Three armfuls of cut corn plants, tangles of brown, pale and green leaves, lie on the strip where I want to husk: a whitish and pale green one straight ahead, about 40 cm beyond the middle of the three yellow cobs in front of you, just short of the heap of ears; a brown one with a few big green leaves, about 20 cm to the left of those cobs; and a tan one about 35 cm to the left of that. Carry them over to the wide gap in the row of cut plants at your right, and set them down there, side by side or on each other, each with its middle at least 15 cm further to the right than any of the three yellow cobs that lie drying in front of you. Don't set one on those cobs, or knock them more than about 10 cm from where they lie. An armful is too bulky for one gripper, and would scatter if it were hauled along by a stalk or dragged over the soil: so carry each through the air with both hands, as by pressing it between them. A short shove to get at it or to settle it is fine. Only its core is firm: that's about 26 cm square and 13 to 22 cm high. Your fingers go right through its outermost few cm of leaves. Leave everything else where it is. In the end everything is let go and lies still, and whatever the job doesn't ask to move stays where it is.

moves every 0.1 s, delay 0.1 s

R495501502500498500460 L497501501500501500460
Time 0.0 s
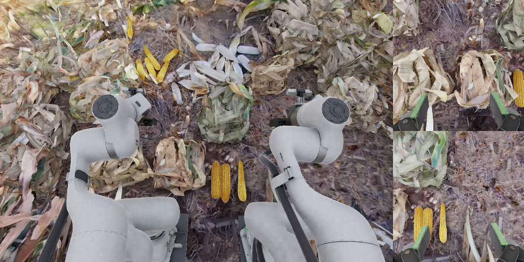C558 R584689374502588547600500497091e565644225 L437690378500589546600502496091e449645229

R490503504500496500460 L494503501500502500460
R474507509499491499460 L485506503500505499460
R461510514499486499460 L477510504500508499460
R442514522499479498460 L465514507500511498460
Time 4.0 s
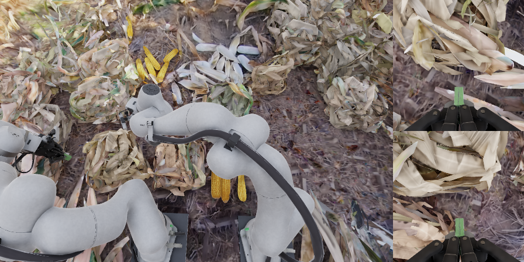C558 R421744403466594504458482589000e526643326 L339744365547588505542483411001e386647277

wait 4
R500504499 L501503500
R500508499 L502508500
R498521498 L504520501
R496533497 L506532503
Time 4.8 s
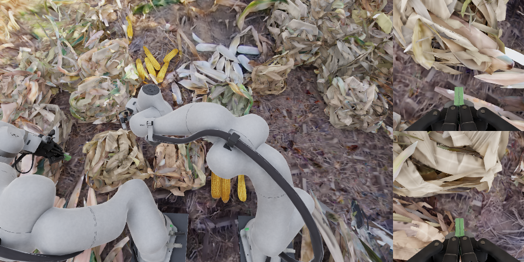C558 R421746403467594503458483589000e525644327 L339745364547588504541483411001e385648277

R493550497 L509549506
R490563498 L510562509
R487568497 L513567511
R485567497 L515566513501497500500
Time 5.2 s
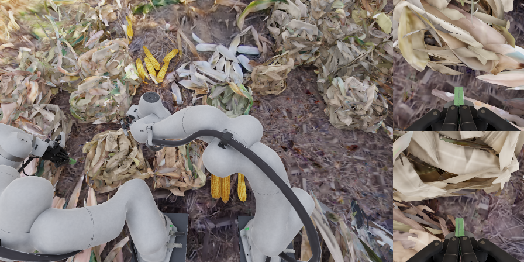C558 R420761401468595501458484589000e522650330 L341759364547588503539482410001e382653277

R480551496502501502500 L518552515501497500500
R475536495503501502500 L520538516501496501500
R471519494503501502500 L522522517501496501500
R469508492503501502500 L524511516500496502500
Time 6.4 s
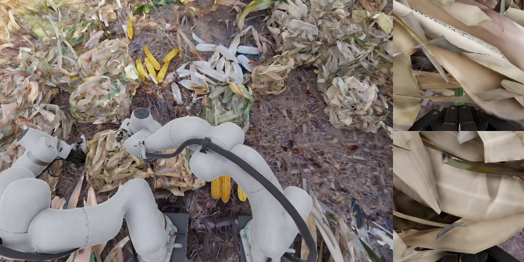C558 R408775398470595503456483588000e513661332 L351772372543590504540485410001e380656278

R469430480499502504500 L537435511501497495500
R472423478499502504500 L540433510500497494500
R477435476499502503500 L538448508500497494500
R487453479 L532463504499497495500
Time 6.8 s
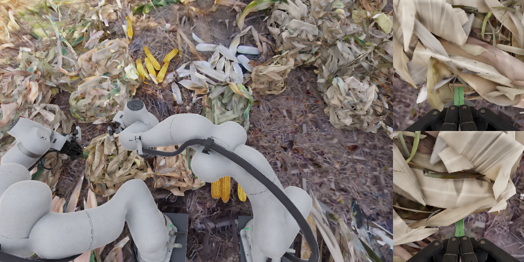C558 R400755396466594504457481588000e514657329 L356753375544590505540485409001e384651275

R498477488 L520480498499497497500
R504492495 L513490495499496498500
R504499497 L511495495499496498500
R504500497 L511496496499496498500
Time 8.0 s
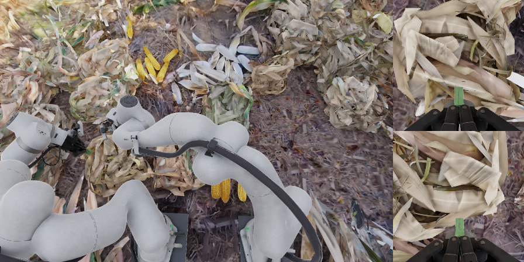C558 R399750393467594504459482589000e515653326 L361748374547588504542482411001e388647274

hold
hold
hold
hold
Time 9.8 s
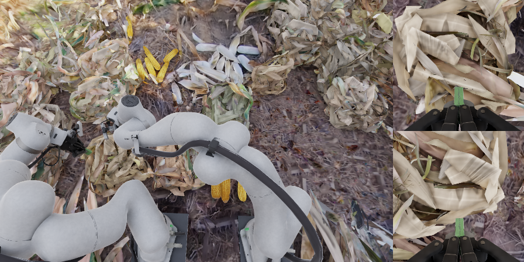C558 R402750395466594503458482589000e517652327 L358748373546588505544482412001e387647274

R541505520497491503500 L465509454493493495500
R540512517497491503500 L466519456493494495500
R535520512497491503500 L470528461494495495500
R522535503498493502500 L481545473495498496500
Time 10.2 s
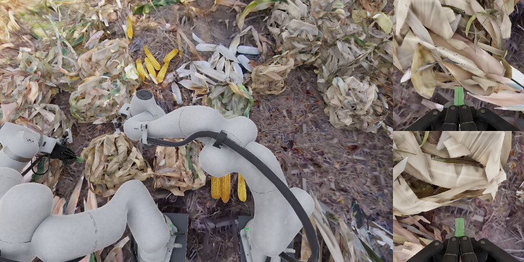C558 R413754402464593498452484586000e521652332 L348753361549587504551475418001e385650272

R511547497498495502500 L491558484496500497500
R498554493499496502500 L500564496497502498500
R490557491499497502500 L504565505
R483546491500498502500 L508550511
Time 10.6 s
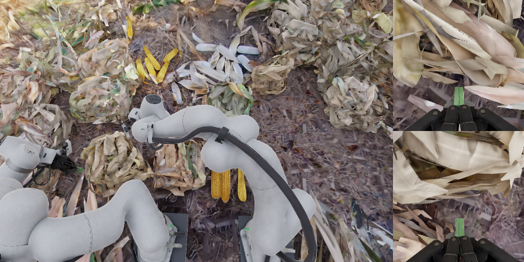C558 R417768400464593495450485585000e522655335 L348769357553585502550471418001e380658271

R478534491 L510536512
R473518490 L513520512
R469508490 L515511511498501503500
R467504490 L517506510498501504500
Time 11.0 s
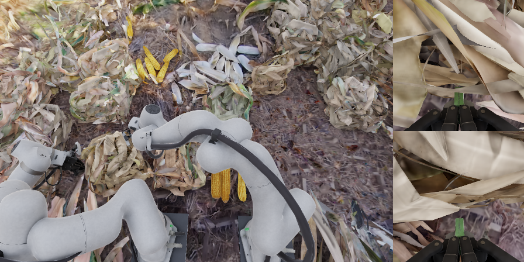C558 R412777396463593495449485584000e518660336 L353778362554584503550471418001e376664273

R467504491 L521504511498501504500
R469506492 L526504513498501503500
R469508492 L530504514498501502500
R467507489 L532503516
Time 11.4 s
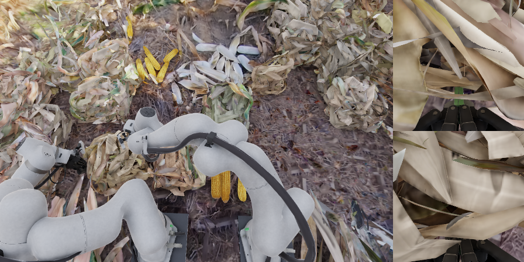C558 R408777394464593495449484584000e516662335 L354779364551586502551472419001e377663273

R464507487 L535502517
R464506487 L535501517
R464505487 L535501517
R464504487498499503500 L535500517500501497500
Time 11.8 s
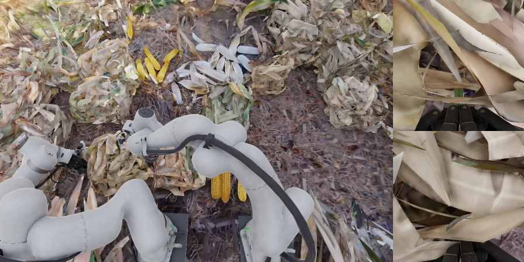C558 R408777394465594496448484584000e515662334 L354780364549587502552473419001e377663273

R464504486498499503500 L535500517500501497500
R464504486498500503500 L535500517500501496500
R465504486499500504500 L536500516500501496500
R465503486499500504500 L536500516500501496500
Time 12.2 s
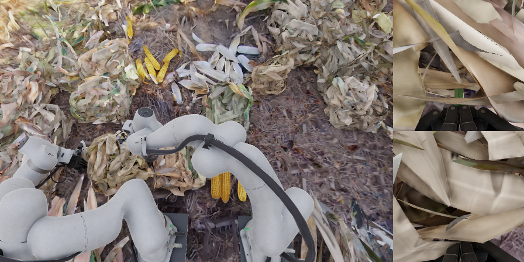C558 R408778394466594496448485584000e514663335 L354780364548588502552473419001e377662273

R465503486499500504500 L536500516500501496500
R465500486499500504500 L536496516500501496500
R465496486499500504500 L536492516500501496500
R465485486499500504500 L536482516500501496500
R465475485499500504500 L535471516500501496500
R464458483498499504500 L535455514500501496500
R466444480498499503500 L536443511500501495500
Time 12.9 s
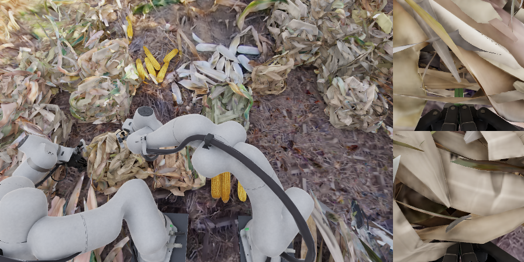C558 R407775396465594497449483584000e515661334 L353776366547588502552475419001e378661273

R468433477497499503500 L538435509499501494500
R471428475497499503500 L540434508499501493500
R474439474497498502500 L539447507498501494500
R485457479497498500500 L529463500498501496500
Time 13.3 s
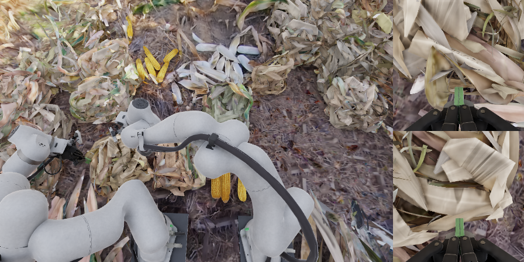C558 R400756393461592497449482584000e516657332 L359757370550586504551474418001e382655271

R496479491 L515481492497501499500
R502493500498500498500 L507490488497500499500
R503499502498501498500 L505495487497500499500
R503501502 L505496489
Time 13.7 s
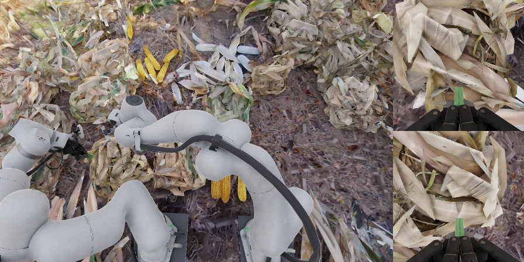C558 R398751390461592496449482584000e517653329 L362753370551586503551473418001e384653270

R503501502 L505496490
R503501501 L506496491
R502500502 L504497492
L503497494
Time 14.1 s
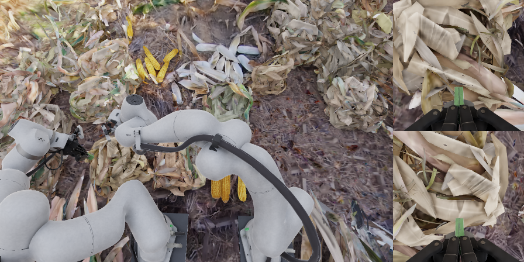C558 R400751390462592495449484584000e517653330 L363753369552585502550472418001e384653270

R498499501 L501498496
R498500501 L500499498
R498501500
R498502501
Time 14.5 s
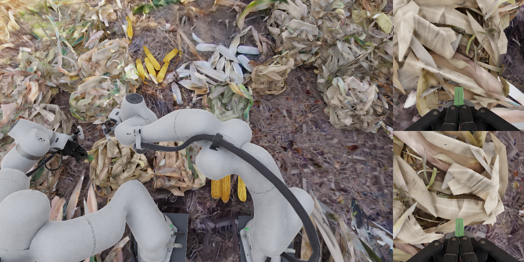C558 R400750390462593495449484585000e517654330 L363752368551586501550471418001e385651269

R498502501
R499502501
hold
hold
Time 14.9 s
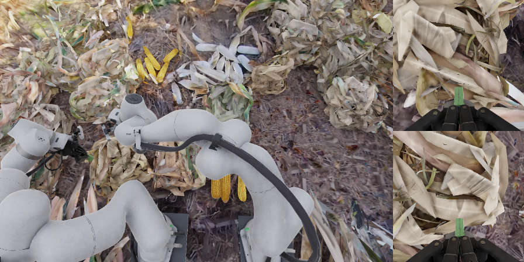C558 R399751391463593495449484584000e517654330 L363752368551586501550471418001e385651270

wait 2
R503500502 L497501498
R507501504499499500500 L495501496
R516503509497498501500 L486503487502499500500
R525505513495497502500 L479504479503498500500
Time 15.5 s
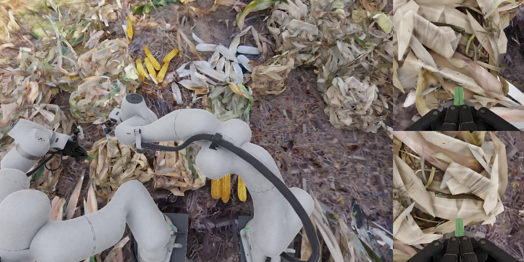C558 R400751392462593494449485585000e519654332 L362752367551586501551471419001e386651268

R537509518493495503500 L468508468504498500500
R546513520491494505500 L460511461506498500500
R544522516491494505500 L461523463506499501500
R539530511492495505500 L466533468506500501500
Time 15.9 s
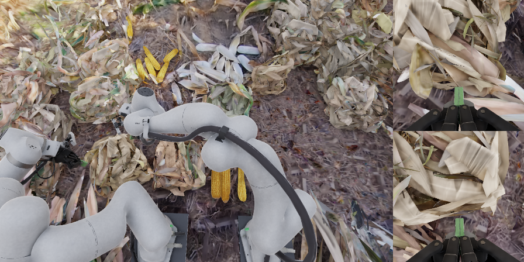C558 R412754400460591487447489584000e523655337 L353753357551586506555473421001e386653264

R524544501494496504500 L478551482505501501500
R511554493496497503500 L486564495504502501500
R499560488498497503500 L494572506504502501500
R492562488500498503500 L500576512503503501500
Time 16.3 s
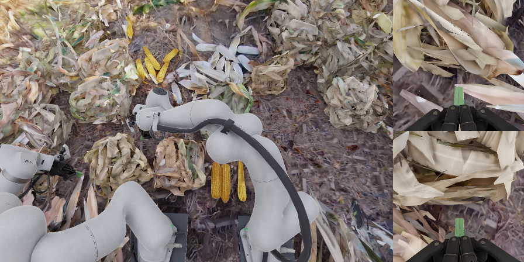C558 R419768401460590481445493583000e526660343 L349767350551585509556474421001e384659260

R486552487500499503500 L506566517503503501500
R482541487501499503500 L509554519502503501500
R476524484501499504500 L513536522502503501500
R471511482502498504500 L516523523
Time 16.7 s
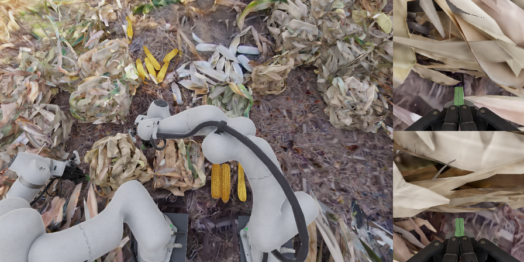C558 R416783397459589479444494583000e523667345 L354783354554584510554475419001e378668261

R470504480501498504500 L518514523501502501500
R470501480501499504500 L520511522
R470502480501500503500 L522510522500502501500
R467502476500500503500 L528509526
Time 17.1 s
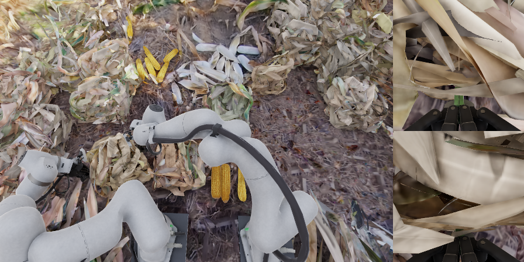C558 R410783393459588478442493582000e520669344 L358785358554583509553474419001e377670263

R460503469500500504500 L536510532502503499500
R452503462500500504500 L544510538502503498500
R450503460500500505500 L547510540503503497500
R447503457499500505500 L550511542504502496500
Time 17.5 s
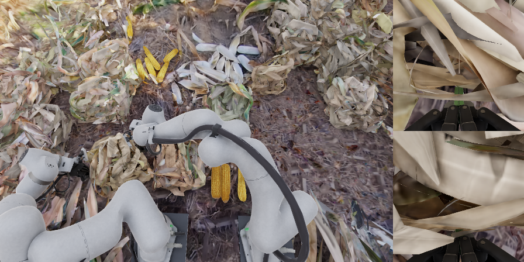C558 R410783393460589479442493581000e520669344 L358785358552585506552474419001e377669263

R447504457498500506500 L550511542504501495500
R447504457498500506500 L550511542505501495500
R447504457497501507500 L550511542505501494500
R447504457497501507500 L550511542506500494500
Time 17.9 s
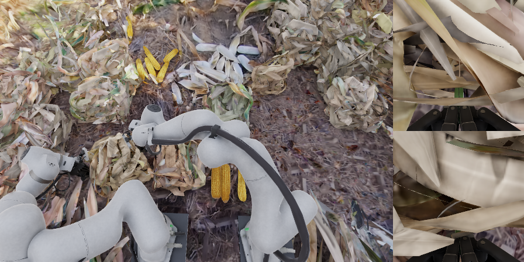C558 R410783393461590479441493581000e520669343 L358785358551586505552474418001e377668264

R447504457497501507500 L550511542506500494500
R447504457497501507500 L550511542506500494500
R447504457497501507500 L550511542506500493500
R447504457497501507500 L550511542506500493500
R500500500500500500500 L550511542506500493500
L550511542506500493500
R500500500 L550511542506500493500
R499500497 L550511542506500493500
R500500497 L550511542506500493500
R499500496 L548511541506500494500
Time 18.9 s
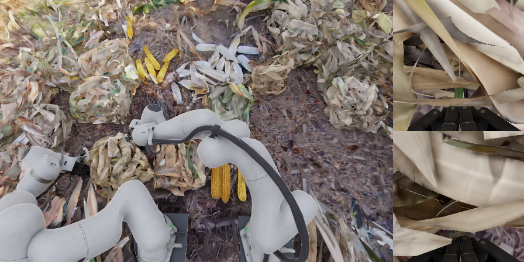C558 R411783394461590480442493581000e520669344 L359785358551586505552474418001e377668264

R498500494 L547511541506500494500e489519507
R498500495 L546511541506501494500
R497500494 L546511541506501494500e489519508
R498500494 L545511541506501494500
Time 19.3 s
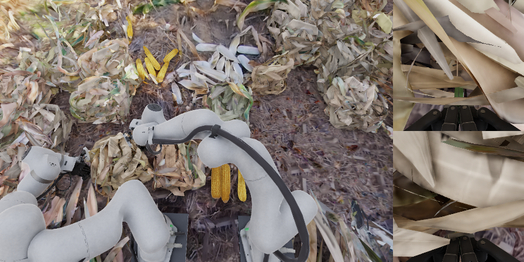C558 R412783394461590480442493581000e520669344 L359784358551586505552474418001e377668264

R496500493 L544511540506501494500e489519508
R497500494 L544511541506501494500
R495499492 L542511539505500494500
R493499490 L541511537505500494500e490519506
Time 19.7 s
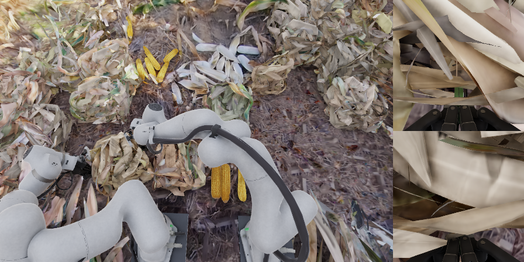C558 R412784395461590480442493581000e520669344 L360785359551586505551474418001e377668265

R493499490 L541511537505500494500
R493499490 L540511537505500494500
R494500490 L540512536505500495500
R494501490499500502500 L540514536505500496500
R494502490499501502500 L540516536505499496500
R494504490499502503500 L540519536505499497500
R493506490499503503500 L541522537505499499500
R488506485499503504500 L547522541506500498500
R483506480499503504500 L553521544506500497500
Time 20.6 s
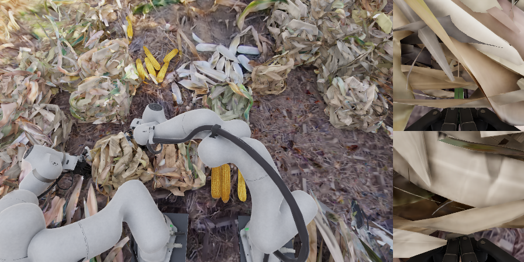C558 R412784395461590480442493581000e520669344 L360785359550586505552474419001e377668265

R500500500500500500500 L500500500500500500500
R500500500
L499500499
hold
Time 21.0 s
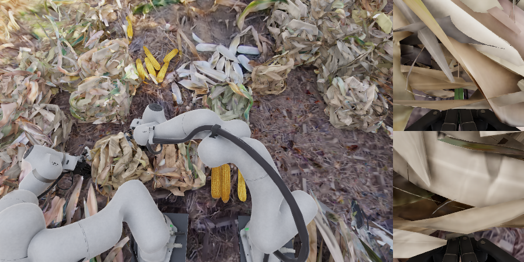C558 R412784395461590480442493581000e520669344 L360785359550587505553474419001e377667265

R499500499 L501500501
R497500497 L502500502
R494499494 L507499505
R490498490500500501500 L511499508501501498500
R484497484499500502500 L518498512
R478496478 L524498517501501497500
R472495472499499503500 L531497522501502497500
R468494468498499504500 L537497526502502496500
R467494467498500504500 L540497528502502496500
R464493465498500504500 L544497532503502495500
R461492463498500505500 L547498535503502494500
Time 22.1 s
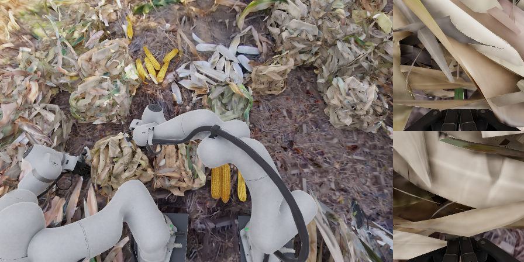C558 R411784394461590480442493581000e519669343 L359784358549587504553474419001e378666265

R459491461498500505500 L550498537503502494500
R457490459497500506500 L552498539504502493500
R455490457497500506500 L554498540504502493500
R453490454497500506500 L556498542505502493500
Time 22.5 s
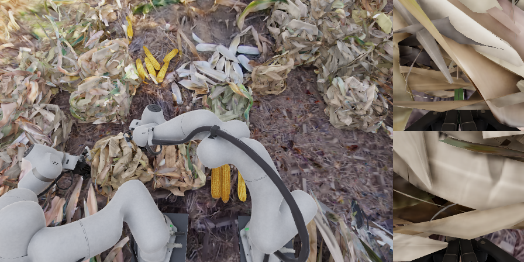C558 R411784394462590481442493581000e519669343 L359784358548588503552474419001e378666265

R451489452497500507500 L558498544505502492500
R451489452496500507500 L558498543505501492500
R451489452496500507500 L558498543505501492500
R451489452496500507500 L558499543505501492500
